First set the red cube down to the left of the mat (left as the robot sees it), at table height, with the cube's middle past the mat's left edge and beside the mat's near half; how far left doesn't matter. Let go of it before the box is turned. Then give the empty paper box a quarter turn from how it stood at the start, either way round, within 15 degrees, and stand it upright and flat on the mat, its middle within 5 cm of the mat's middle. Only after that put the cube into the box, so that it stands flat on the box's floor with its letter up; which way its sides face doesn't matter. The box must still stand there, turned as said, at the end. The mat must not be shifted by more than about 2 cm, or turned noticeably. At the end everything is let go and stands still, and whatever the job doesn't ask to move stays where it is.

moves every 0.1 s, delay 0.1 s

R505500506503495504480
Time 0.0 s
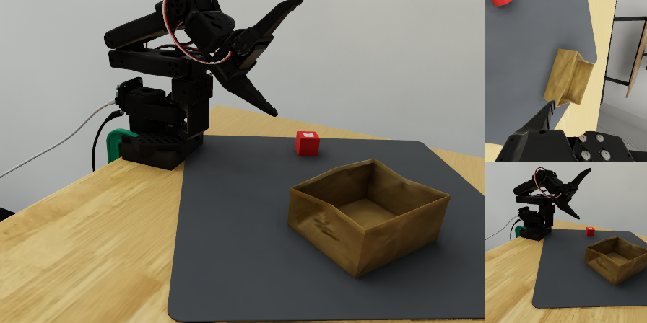C526 R517537367565563457444577529115

R510500513507491507480
R513502517508488509470
R514504519508488509481
R513506520507488510474
R512506521506488510483
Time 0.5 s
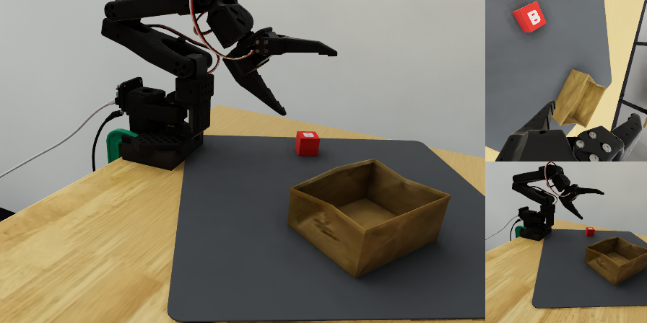C526 R522539374558578477426562526079

R511508522506488511479
R511508522505488511487
R509510523504488512491
R508510524503488512500
R506510523502489511500
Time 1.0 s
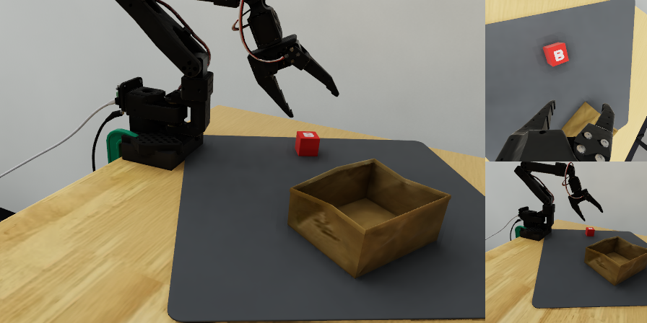C526 R526545386540591496410541513055

R504509519501491509500
R503507515501494507500
R503503510501496503500
R502503507500497502500
R501505508500497503500
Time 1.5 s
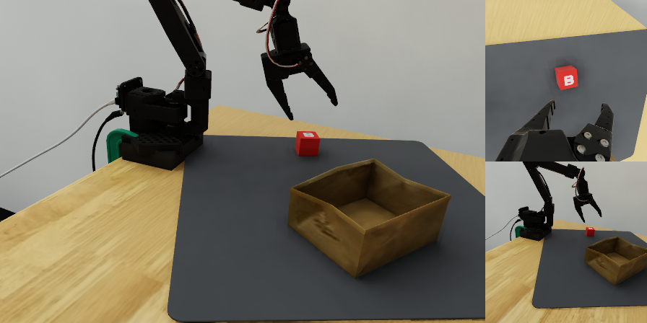C526 R527549393527596502404527501055

R502505508500497503500
R503504507500497502500
R502504506500498501500
R502503506500498501500
R502503506500498501500
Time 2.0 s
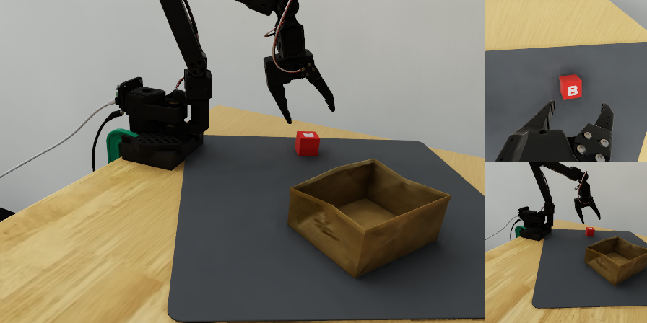C526 R527551396521598503402521496055

R502501504
R503500502
R503499502
R502499502
R502499502
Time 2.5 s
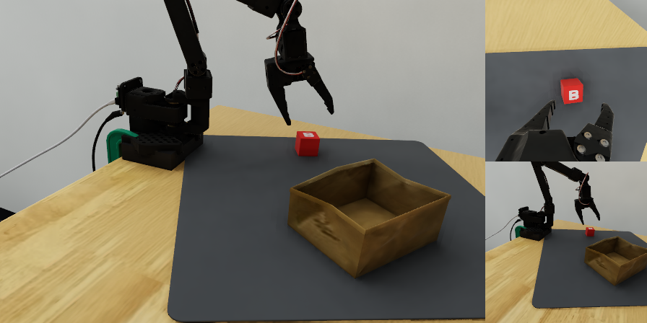C526 R527552397519598503402519494055

R502499501
hold
hold
hold
R502509500
R504519498
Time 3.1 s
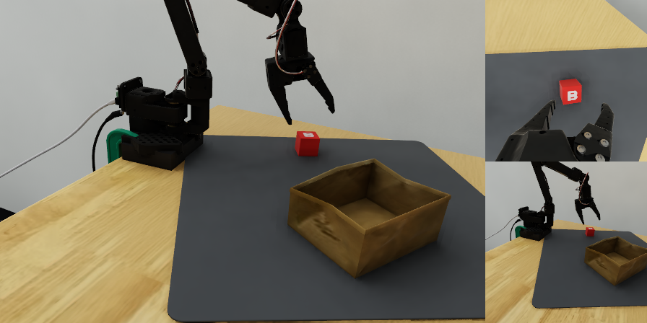C526 R528552398521598503402521495055

R501523498499499502500
R500523498499499503500
R499517498
R498512498
R498506498500500501460
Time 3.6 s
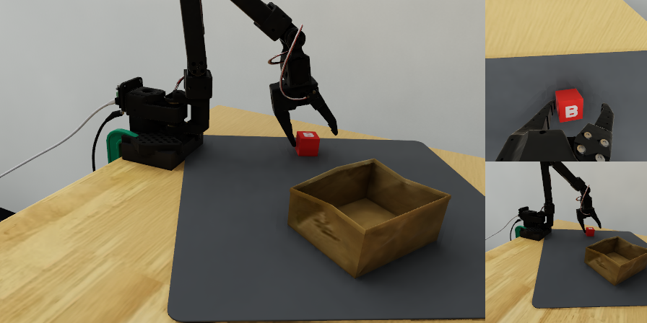C526 R530561398521598503402521495055

R498502498500500501460
R498501499500499501460
R498501499500499501468
R498501499500500501468
R498501499500500501468
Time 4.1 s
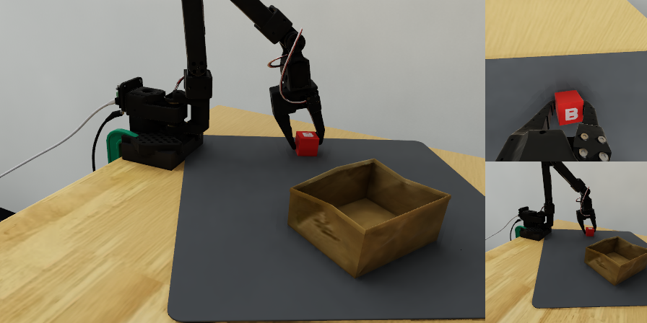C526 R530562398521598503402521495032

R498490499
R498479499
R500471500500499498490
R501467500500499497490
R501479500
R502492500
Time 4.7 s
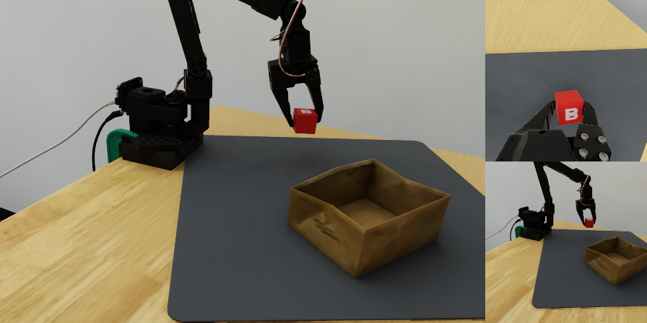C526 R528552398519598503402519494032

hold
hold
R496496509500494500490
R491494518500488500490
R487496524500484499490
R483499525500482500490
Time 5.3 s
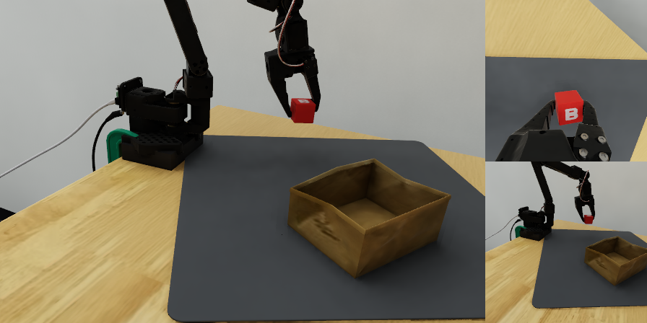C526 R526549403521598506404522481032

R480501523500481501490
R480501522500482501490
R478504520500482501490
R477507518500481501490
R480512514500484500490
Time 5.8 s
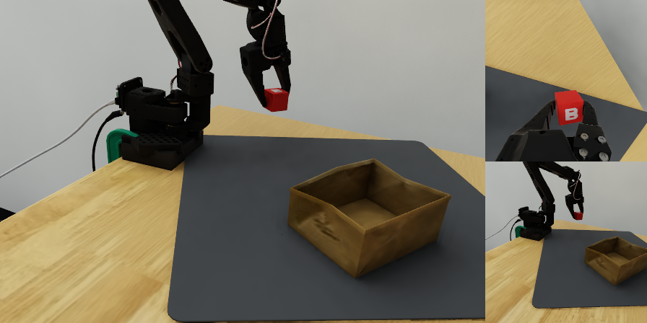C526 R515551414515598511415519450032

R484515511500488500490
R488514507500491500490
R492512504500494500490
R495512502500497500490
R497510502500498500490
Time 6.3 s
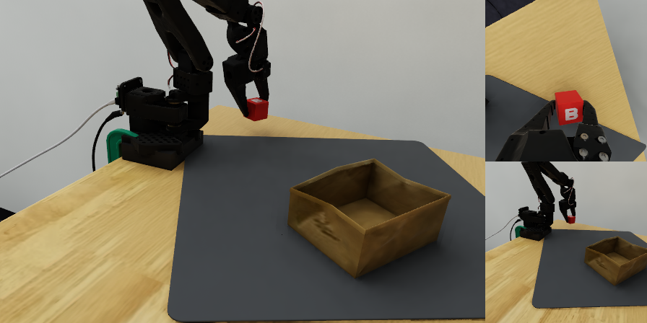C526 R510557418515598515424521439032

R497509501
R498508501500498500490
R498506501
R498505501
R499507501
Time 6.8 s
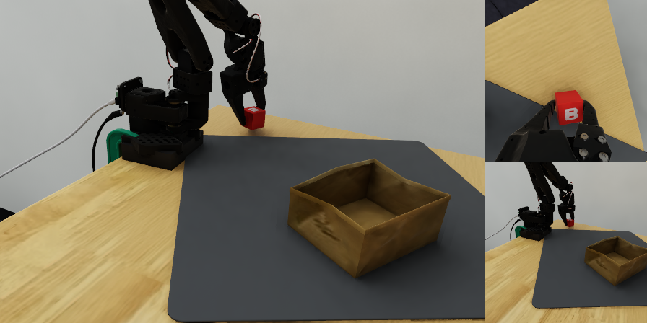C526 R509561418515598515425521437032

R499507500
R499504500500499500519
R499501500500500500519
R499501500500500500516
hold
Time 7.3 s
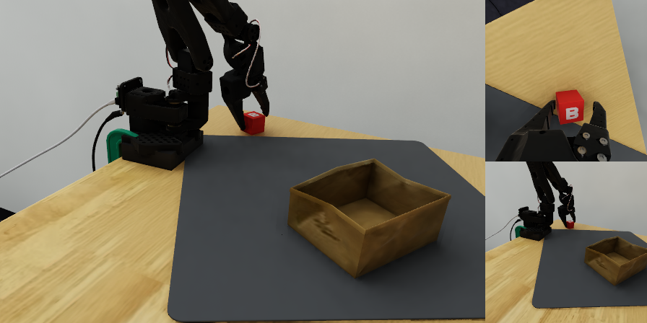C526 R509562418515598515425521437047

hold
hold
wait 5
R499489498
R499478497500501500500
R504472495500506500500
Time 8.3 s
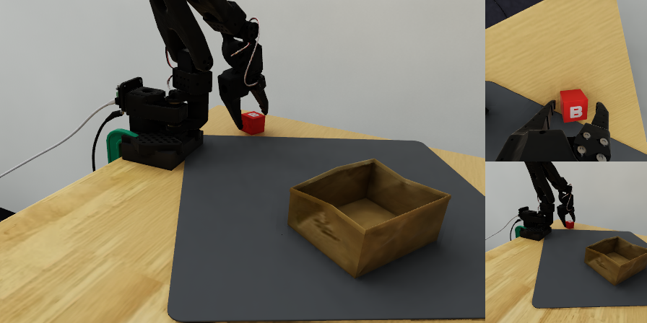C526 R508561417513598513425518436049

R510471493500511500500
R517479491500516501500
R521487489500519501500
R521492486499520502495
R521494485500520502495
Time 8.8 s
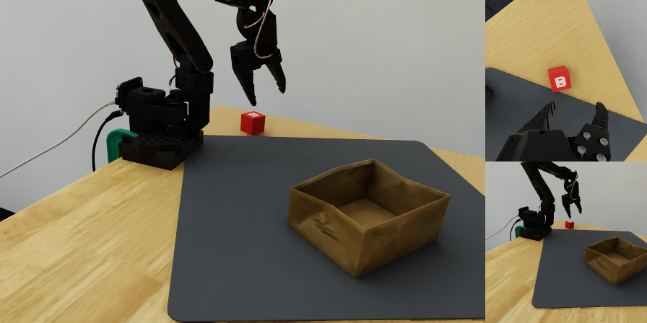C526 R514550414515598511414518452048

R520494483500520502492
R519494482500520502494
R519495480500521502492
R518495479500520503494
R516495477500520503493
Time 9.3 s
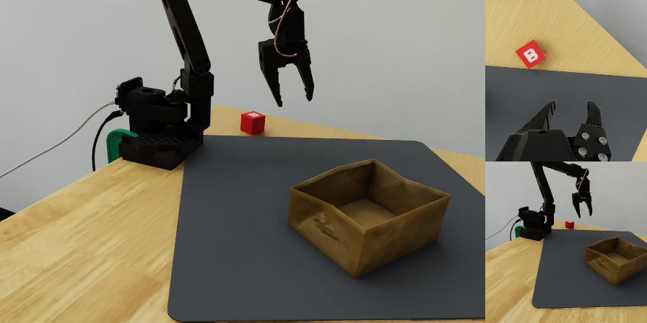C526 R526548404513599504402514487036

R515495476500520502500
R514496474500521502500
R513496473500520502500
R511496471500520502500
R509497470500520502500
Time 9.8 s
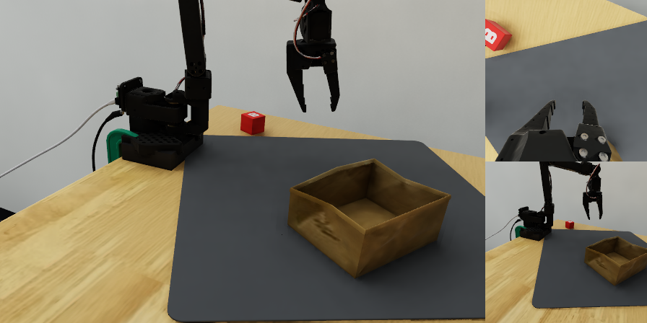C526 R532546393511599501402511517033

R507497469501520502500
R506498469501520502500
R504498468501520502500
R502498467501521503500
R500498466501521502500
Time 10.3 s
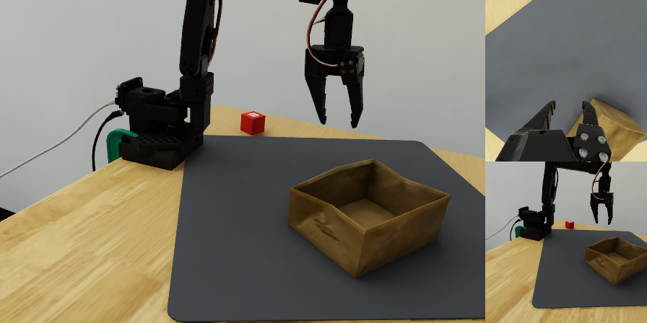C526 R536546376506600498415506553033

R498498467501519501500
R498498480500512501500
R497498482501511501500
R495498480501512501500
R495499480501512501500
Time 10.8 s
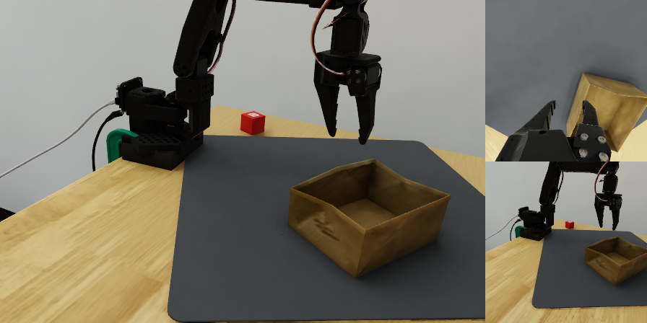C526 R536545365504600498428504569033

R496499487501508501500
R496499488500507501500
R496500489500507500500
R496500490500507501500
R496500491500506501500
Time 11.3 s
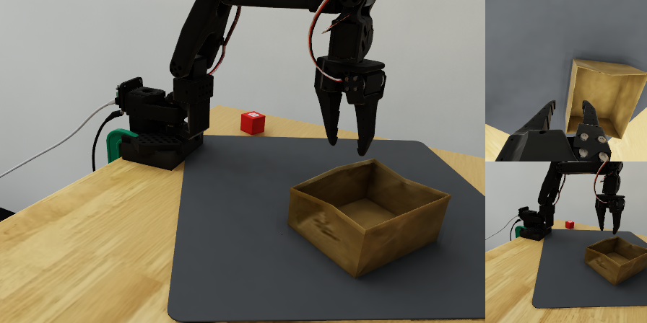C526 R534546359503600499436503577033

R496499491500506500500
R496500491500506501500
R497500491501505501500
R497499494500504501500
R497499497
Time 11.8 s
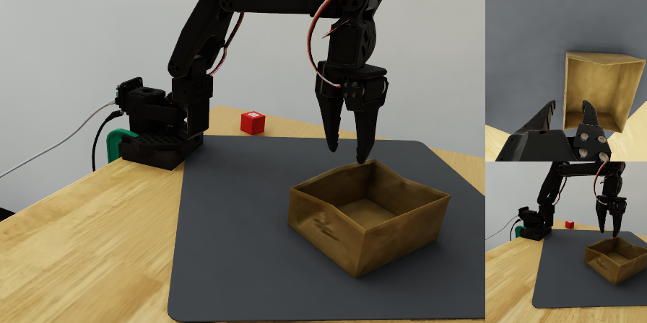C526 R534546356502600499442502581033

R498499498
R498499498
R498498498
R498499498
R498499499
hold
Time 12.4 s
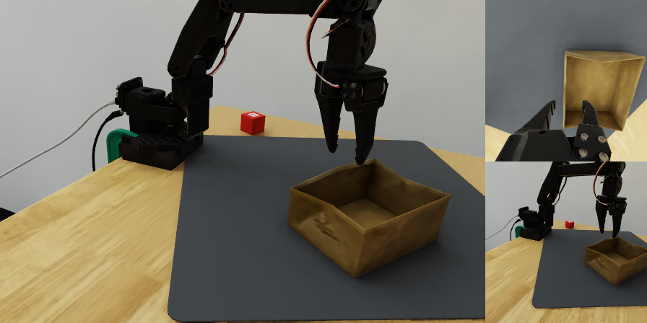C526 R533546355502600499443502582033

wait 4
R500510499501501501500
R500519498501501502500
R500523497
R501522498
R501513499
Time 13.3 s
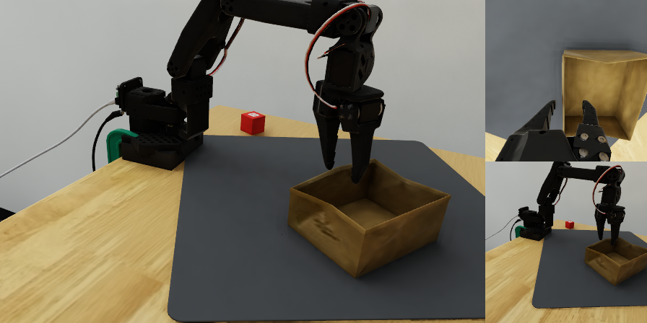C526 R533552355500600500444500583032

R501508500
R501508499
R500507499500500500467
R500503499500500500467
R501501499500500500479
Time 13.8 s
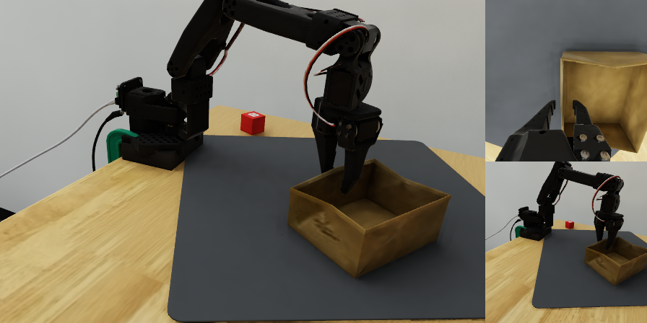C526 R533556355499600500445499583011

hold
hold
hold
hold
R501496500
R500491500
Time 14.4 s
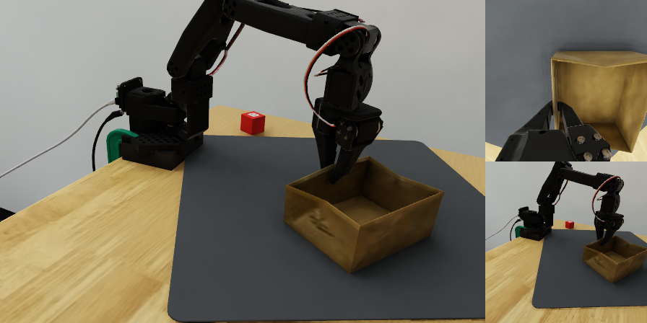C526 R533556354499600500445499583001

R501485500499500499499
R502481499
R502487499
R501495499
hold
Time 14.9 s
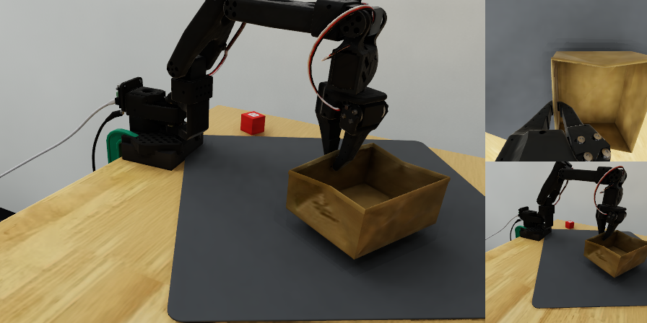C526 R533552354499600501445499583001

R501498500
R500498500
R500498500
R501498500
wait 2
R499499501500492499499
R499500502500484500499
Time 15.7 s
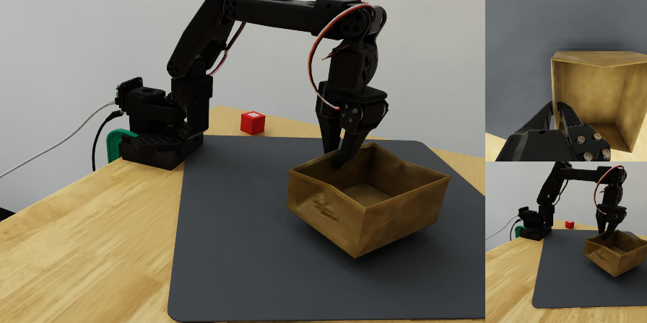C526 R533551354499600501444499583001

R499501502500481500499
R499501501500482500499
R499501502500482500499
R500501502499481499499
R499501502499481499499
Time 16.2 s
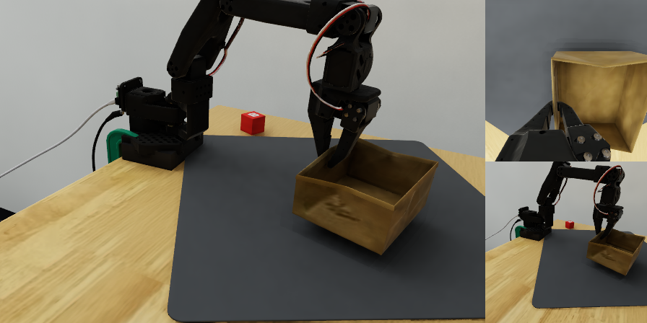C526 R532552356498600501418498558001

R499501502500481500499
R499501502500481500499
R499501501500481500499
R499501501500481500499
R500501502500481499499
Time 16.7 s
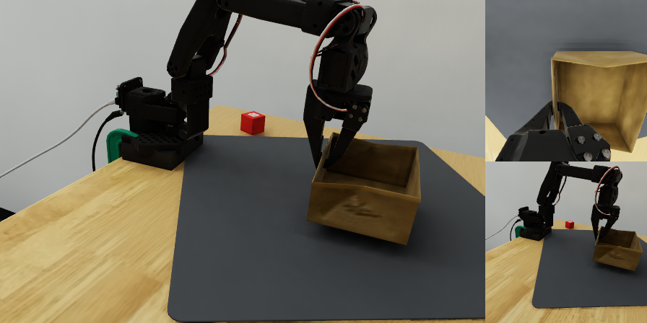C526 R531552357498600502404497529001

R499501502500482499499
R499500502500481499499
R499501502500481500499
R500501501500481499499
R500501501500481499499
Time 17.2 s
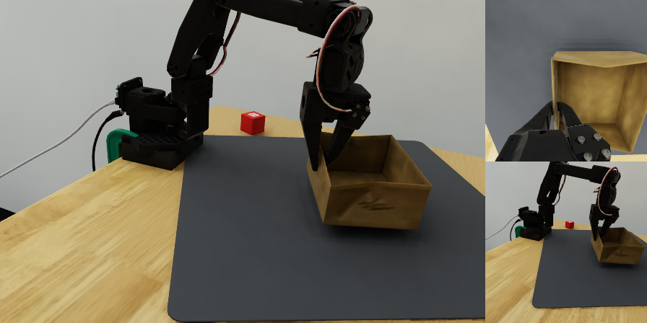C526 R530552358498600502400498492001

R499500502500482500499
R499500502500481500499
R499501502500481499499
R499502502500482499499
R500501502500481500499
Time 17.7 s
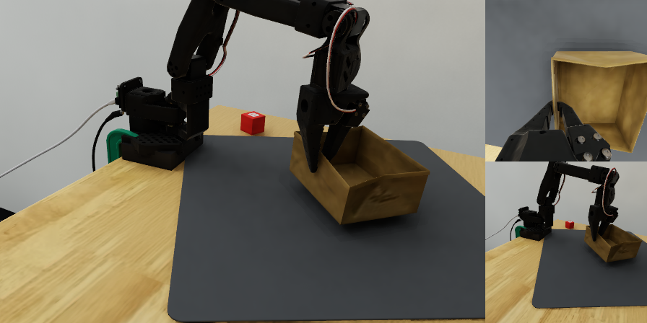C526 R530552359497600502407498463001

R500504501500486500499
R500507501500491500499
R500509501500493500499
R500506501500495500499
R500506501
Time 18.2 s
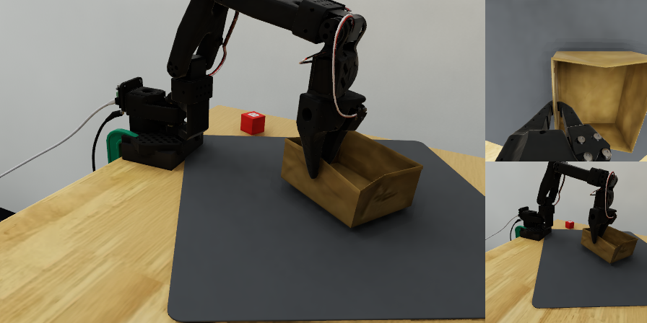C526 R529554359498600501416499446001

R501508500
R501508500
R500505501500499500525
R500502501500499500525
R500502501500499500519
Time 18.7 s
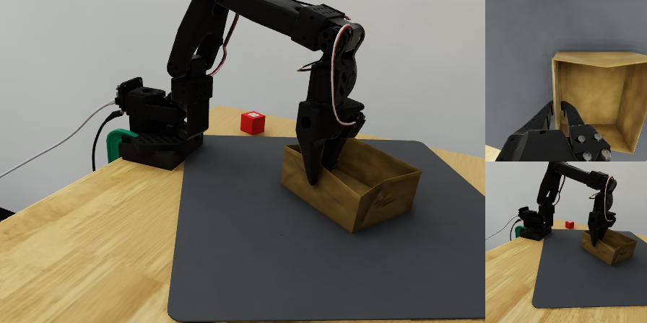C526 R529556359498600501416499445013

R501502501500499500505
hold
hold
hold
hold
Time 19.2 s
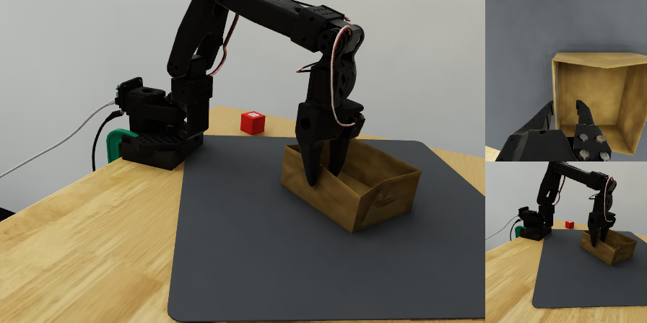C526 R529557359498600501416499445025

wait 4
R499490500
R498479500500501499500
R501473507
R504471513499502498500
R505480521499502498500
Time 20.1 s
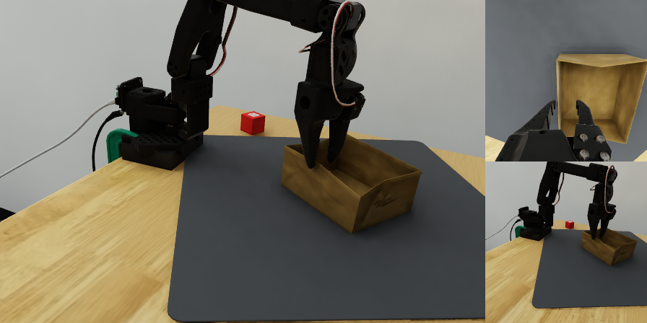C526 R529548361498600502416499446025

R507488528499499498500
R504495532500498499506
R502498532500499498506
R500500532500499498509
R499501532500499498506
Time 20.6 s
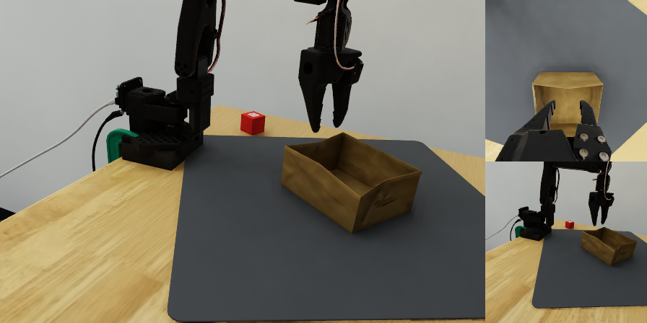C526 R531545376501600500417501444032

R497501532500499497509
R496501531500499497507
R493501530501498497510
R492502530501498497507
R489503530502499498510
